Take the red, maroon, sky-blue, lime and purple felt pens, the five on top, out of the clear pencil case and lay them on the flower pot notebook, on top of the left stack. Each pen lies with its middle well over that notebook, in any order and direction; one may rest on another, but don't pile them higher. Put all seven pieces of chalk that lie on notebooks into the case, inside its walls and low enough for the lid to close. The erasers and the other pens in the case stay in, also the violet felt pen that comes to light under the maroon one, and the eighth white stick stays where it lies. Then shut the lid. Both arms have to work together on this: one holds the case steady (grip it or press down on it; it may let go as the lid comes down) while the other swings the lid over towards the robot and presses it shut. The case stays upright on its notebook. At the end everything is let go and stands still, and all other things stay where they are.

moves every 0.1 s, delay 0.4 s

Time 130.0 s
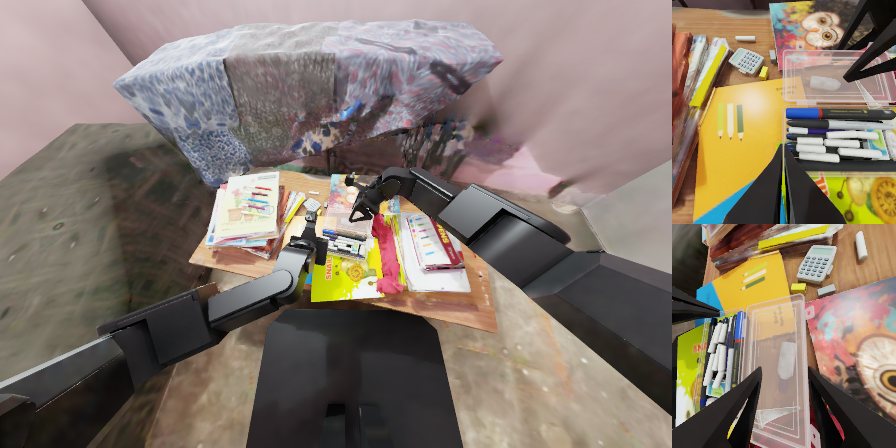C559 R508635339438577486521534591051e583577290 L481635316515576563597499478001e408592257

R497472483514498499492
R496474482519498497492
R493475475520497499495
R492477472520497499500
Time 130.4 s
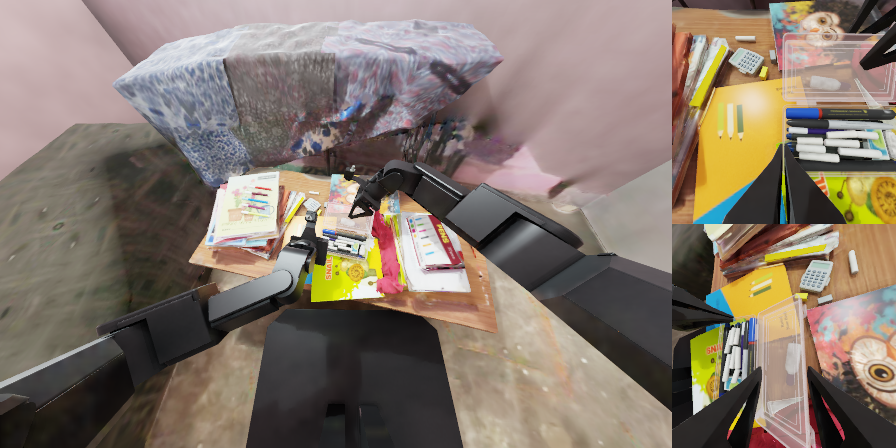C559 R508627338439578488524532592051e587577288 L481635316515576563597499478001e408592257

R492481471520498498500
R492484471520498499500
R492489471518497499500
R494495472515498499500
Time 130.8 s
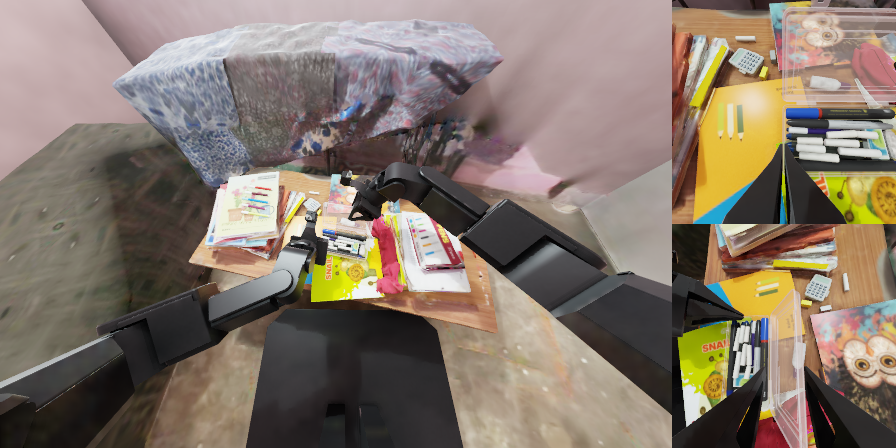C559 R507621331445583507524508597042e594581280 L481635316515576563597499478001e408592257

R495500477510498499500e502512479 L499501500500500500519
R497504482507498499500 L500501500500500500519
R499502492505500500500 L500499500500501499515
R498499495 L504495499
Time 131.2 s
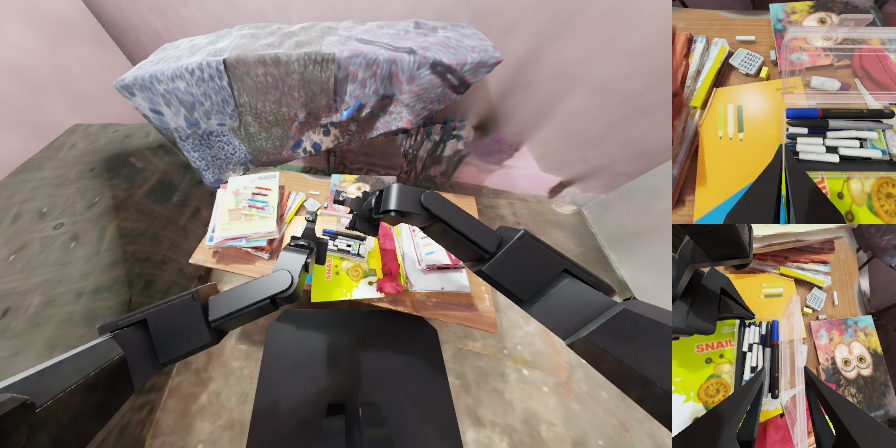C559 R504617321449580531524478595042e597587270 L481635316515576563597499478001e408592257

R499500496502499500500 L503491501
R499501495 L503487502
R499502494502500500500 L503481499
R499502495 L503476496
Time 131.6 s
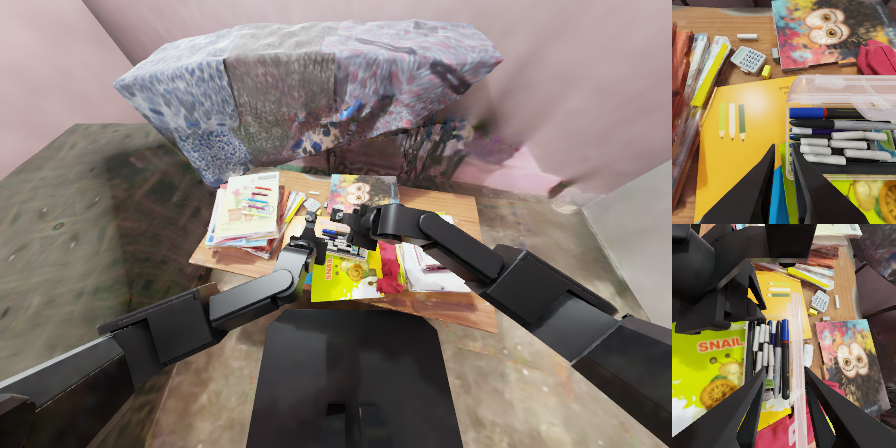C559 R503619316450579536522472593042e597590265 L480636317514576563597500478019e408592257

R499503493502499500500 L503471483503502497500
R499504494504499499500 L498469471503502498500
R499508491505499499500 L488476453501502498506
R498511489506499499500 L485484439499503497506
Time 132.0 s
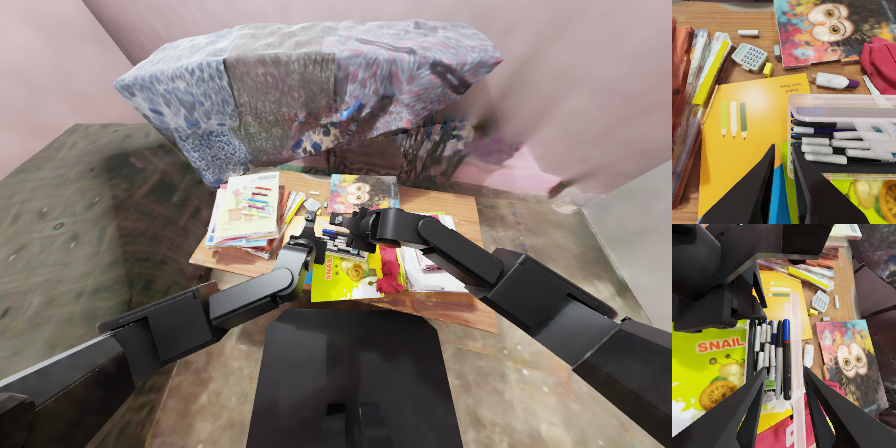C559 R503621315450578537522470593042e597591263 L480635316513578561598500479019e407591257

R499514488505500499500 L483489440498502497507
R499515489504500499500 L486487451499502497500e478491461
R499513489499499500500 L493487468500502497500e486494471
R500513489493499501500 L496491476499501497500
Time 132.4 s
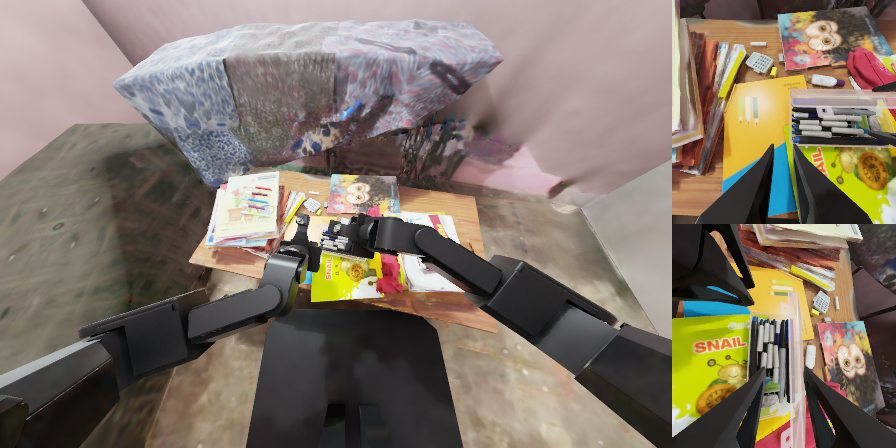C559 R502624313451576543522463590042e597593260 L474627303512576564598502479024e402589252

R502512495492500501500 L498488493502500497500
R504514498492501500500 L500489497501500497500
R505512500493502500500 L500491497
R505510501495501500500 L500491498
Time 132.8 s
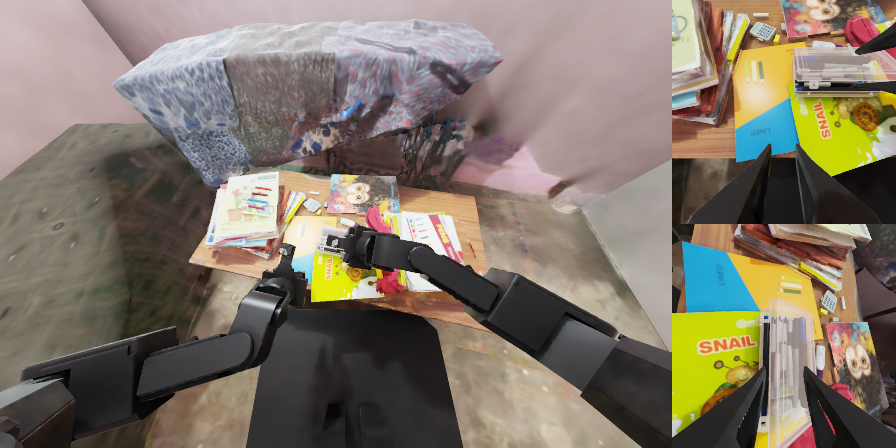C559 R500628309450575542521463591042e596595257 L469627289513578562597501477028e395587241

R505506503497501500500 L500491498
R505503505 L500491498
R504502505 L500494499
R504502505 L500497499
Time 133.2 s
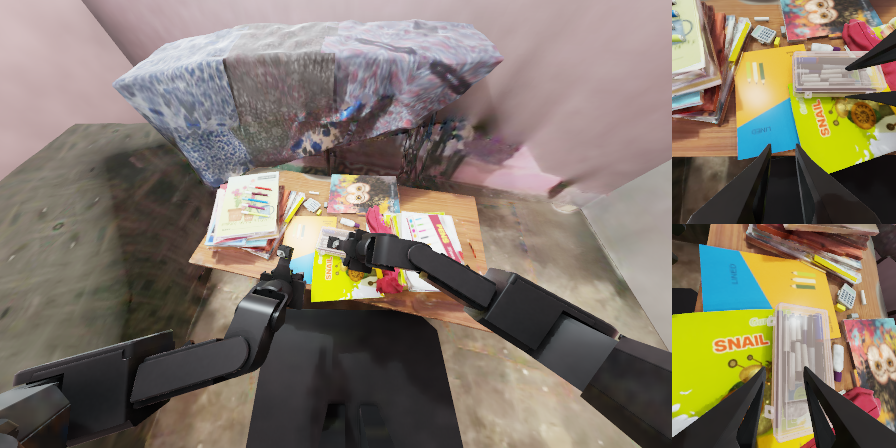C559 R501632307449578535521471594042e596595257 L470626289514577562597501477028e395587240

R504502505
R505502505
R504502505
R502501503
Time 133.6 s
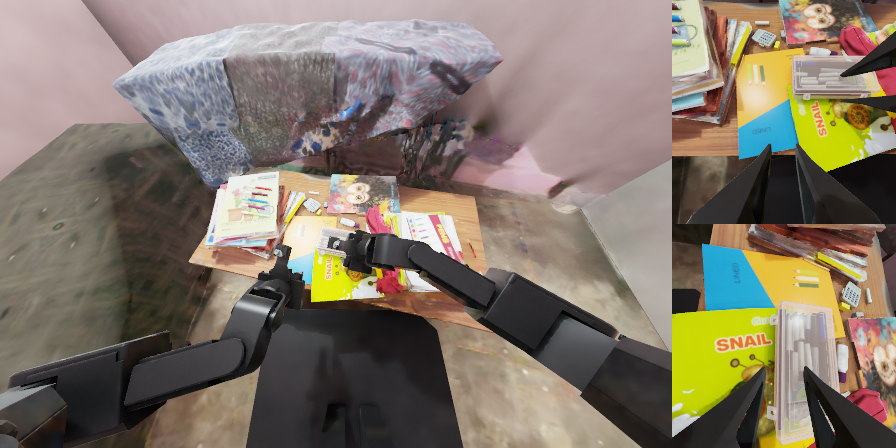C559 R501632306448579534521473594042e596595257 L469624289515576563597500477028e394586240

R502501502
R502501502
R502501502
R501501502
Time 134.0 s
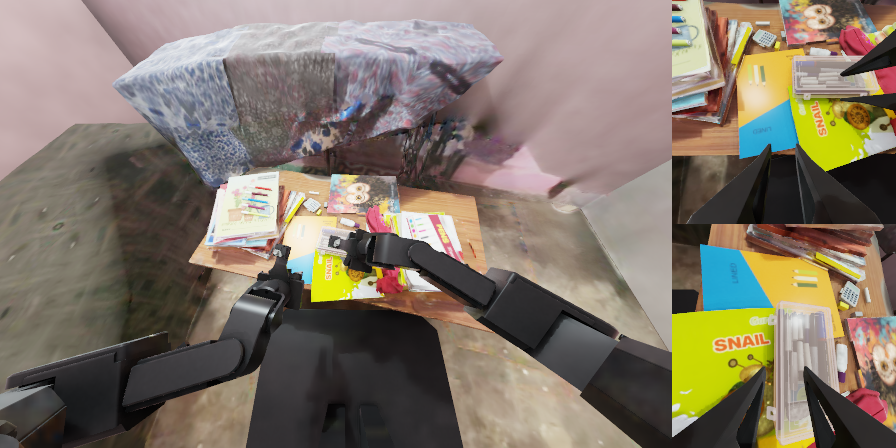C559 R501633307448578534522473594042e596595257 L469624289515576563597499478028e394586240

R501502501
R501502500
R501502500
R501502501
hold
R501502500
R501502500
hold
R501503500
R501505499
R501505499
R501504499
R501504499
R501504499
R501504499
R501504499
R501504499
R501504499
R501504499
R501504499
R501504499
R501504499
R501504499
R501499499
R501493499
R503483499500500500513
R504474497501500501513
R514464496503499502508
R520455494504497504500
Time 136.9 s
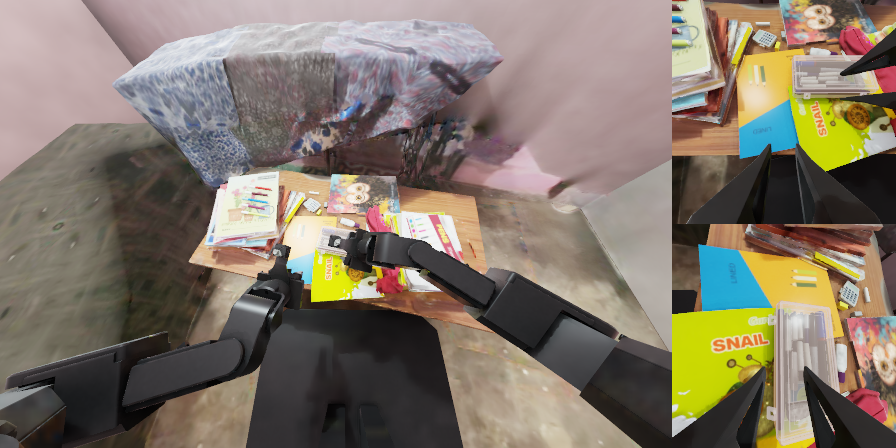C559 R501632307449579534522474594042e597594257 L469624289515576563597499478028e394586240

R528452494504497503500
R530452495504498503500
R523455495505498503500
R517462494505497503500
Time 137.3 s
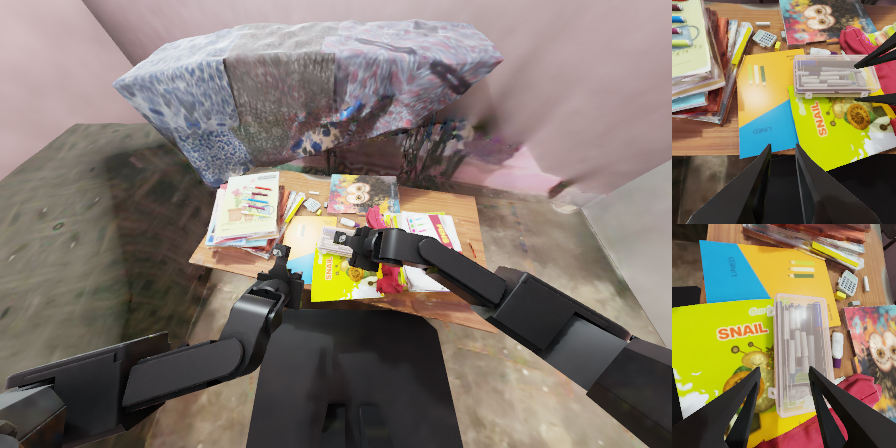C559 R507628306451581532524477594054e601592256 L469624289515576563597499478028e394586240

R506470494504496504500
R503475496504497503500
R497481496504498503500
R494484495504497503500
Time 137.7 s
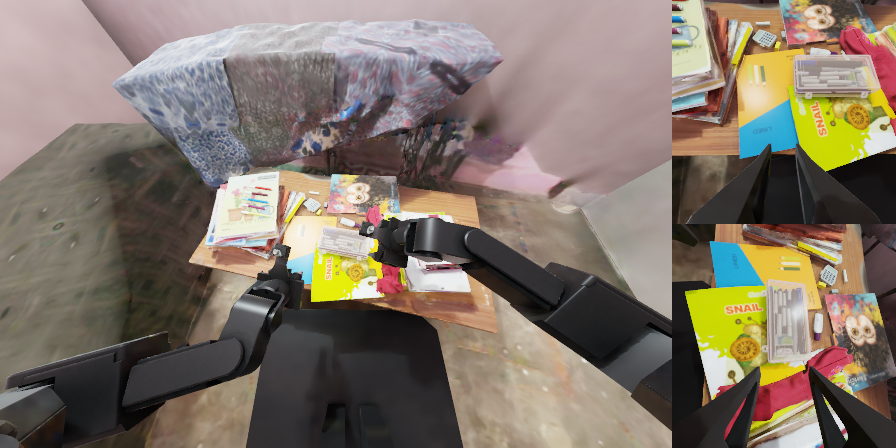C559 R521616304452581532524477594054e613585253 L469624289515576563597499478028e394586240

R493486494503497502500
R494487495503497502500
R493486495503497503500
R493487495503497503500
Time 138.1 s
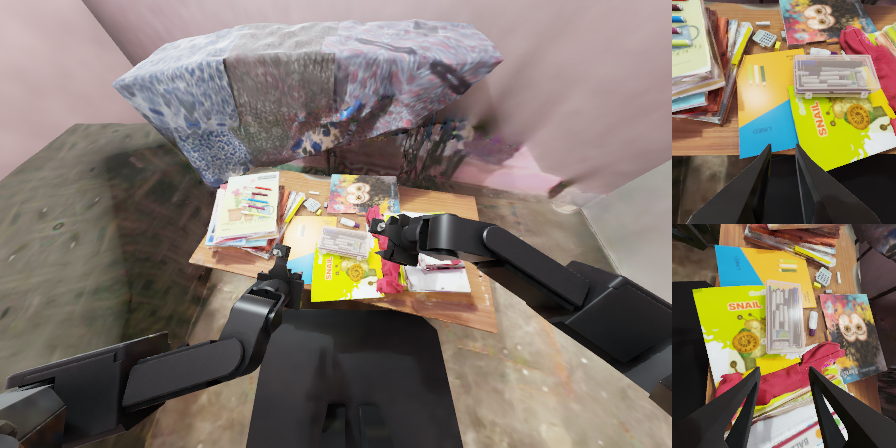C559 R523613304451581533524476594054e616582253 L469624289515576563597499478028e394586240

R495490497502498502500
R498495499
R499497500
hold
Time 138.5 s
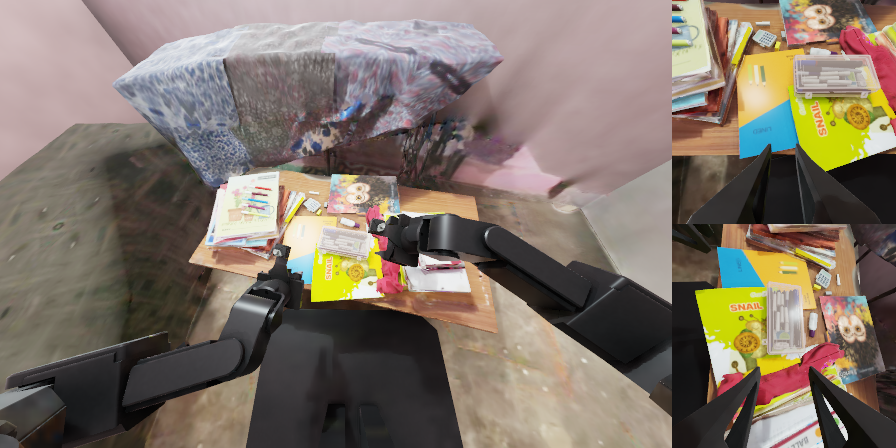C559 R523612304450580533523475594054e616582253 L469624289515576563597499478028e394586240

hold
hold
hold
hold
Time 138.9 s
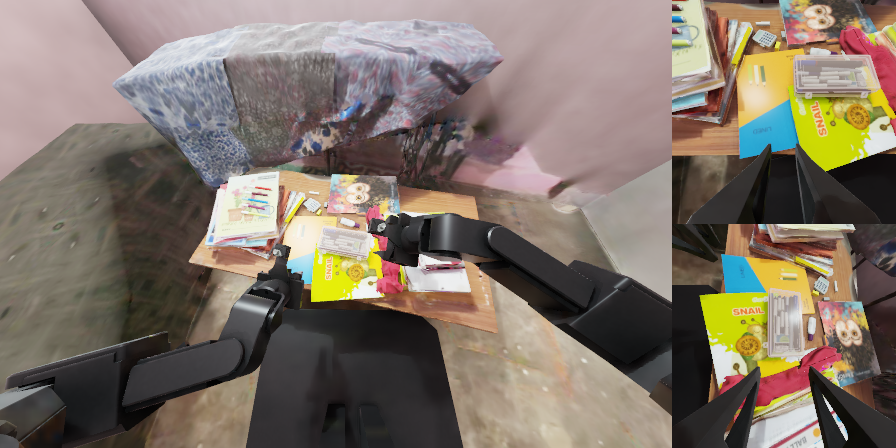C559 R522610303449579534522474594054e616582253 L469624289515576563597499478028e394586240

hold
hold
hold
hold
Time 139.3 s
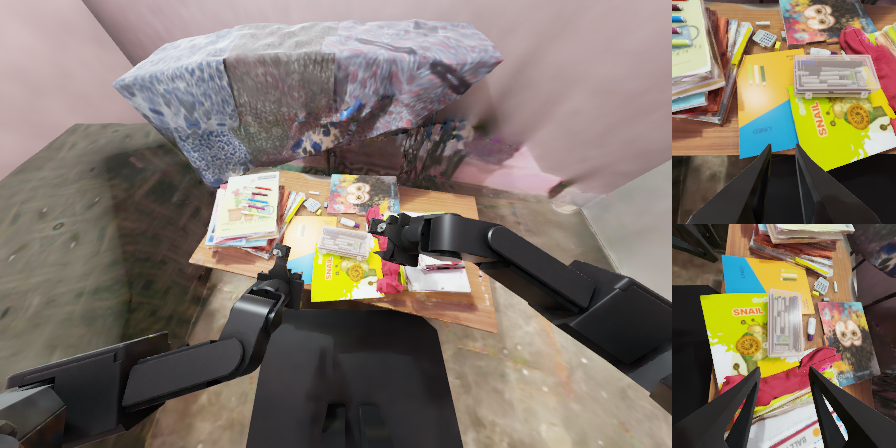C559 R522610303449579534522474594054e616582253 L469624289515576563597499478028e394586240

hold
hold
hold
hold
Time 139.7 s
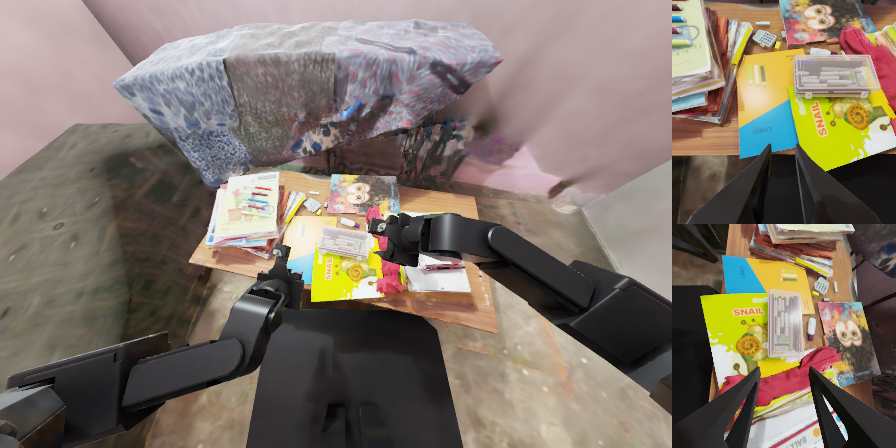C559 R522610303449579534522474594054e616582253 L469624289515576563597499478028e394586240

hold
hold
hold
hold
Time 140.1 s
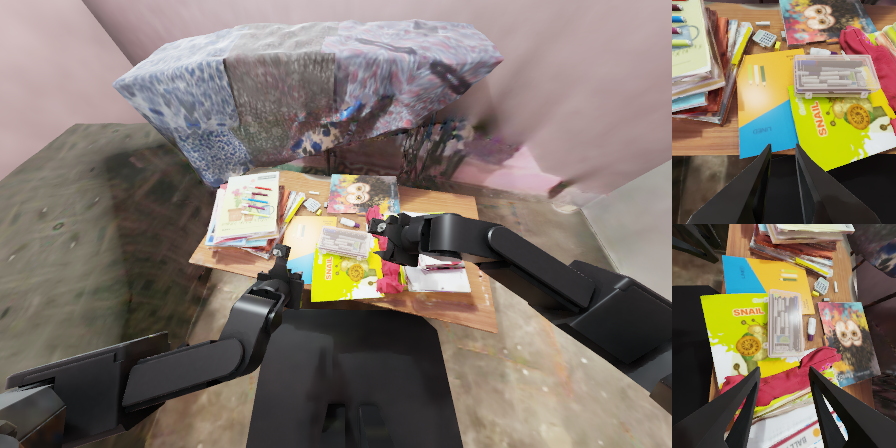C559 R522610303449579534522474594054e616582253 L469624289515576563597499478028e394586240

done
